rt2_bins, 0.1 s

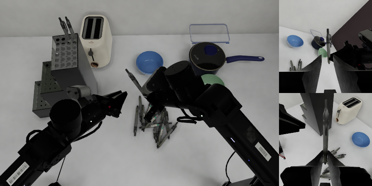R 288 -17 307, 39 60 -69, 81 -59 -5, 10. L 273 58 342, 68 -70 -23, -42 -63 65, 25. Camera 0 0 902, 44 1 -90, 0 -100 -1

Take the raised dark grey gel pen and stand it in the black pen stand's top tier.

0 128 128 128 128 128 128 255 128 126 127 127 130 128 180
